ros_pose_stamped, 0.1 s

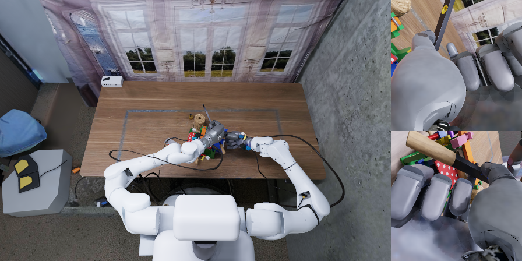R 484 -92 191, -9 98 -18, -38 13 91, 13, tips -60 -150 230, -59 -170 231, -26 -135 139, -12 -143 129, 5 -151 122. L 533 -65 229, 90 24 -36, 34 -91 24, 25, tips -68 151 218, -67 184 218, -32 147 125, -13 153 117, 9 153 118. Camera -107 31 1335, 48 0 -88, 1 -100 1
right_pose: {position: {x: 0.4839, y: -0.0924, z: 0.1912}, orientation: {x: -0.180, y: 0.746, z: 0.634, w: 0.091}}
right_gripper: {position: 0.0126}
right_thumb: {thumb_x: -0.0602, thumb_y: -0.1497, thumb_z: 0.2300}
right_index: {index_x: -0.0590, index_y: -0.1702, index_z: 0.2306}
right_middle: {middle_x: -0.0260, middle_y: -0.1349, middle_z: 0.1388}
right_ring: {ring_x: -0.0117, ring_y: -0.1435, ring_z: 0.1288}
right_little: {little_x: 0.0054, little_y: -0.1509, little_z: 0.1224}
left_pose: {position: {x: 0.5332, y: -0.0652, z: 0.2292}, orientation: {x: 0.798, y: 0.212, z: 0.564, w: 0.001}}
left_gripper: {position: 0.0251}
left_thumb: {thumb_x: -0.0679, thumb_y: 0.1509, thumb_z: 0.2178}
left_index: {index_x: -0.0673, index_y: 0.1840, index_z: 0.2177}
left_middle: {middle_x: -0.0316, middle_y: 0.1468, middle_z: 0.1249}
left_ring: {ring_x: -0.0130, ring_y: 0.1533, ring_z: 0.1169}
left_little: {little_x: 0.0087, little_y: 0.1527, little_z: 0.1184}

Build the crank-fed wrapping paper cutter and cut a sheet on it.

right_gripper: {position: 0.0000}
right_thumb: {thumb_x: -0.0605, thumb_y: -0.1493, thumb_z: 0.2302}
right_index: {index_x: -0.0589, index_y: -0.1699, index_z: 0.2305}
right_ring: {ring_x: -0.0118, ring_y: -0.1436, ring_z: 0.1287}
left_pose: {position: {x: 0.5431, y: -0.0623, z: 0.2260}, orientation: {x: 0.797, y: 0.212, z: 0.565, w: 0.000}}
left_gripper: {position: 0.0267}
left_thumb: {thumb_x: -0.0676, thumb_y: 0.1516, thumb_z: 0.2177}
left_index: {index_x: -0.0672, index_y: 0.1839, index_z: 0.2176}
left_middle: {middle_x: -0.0316, middle_y: 0.1469, middle_z: 0.1248}
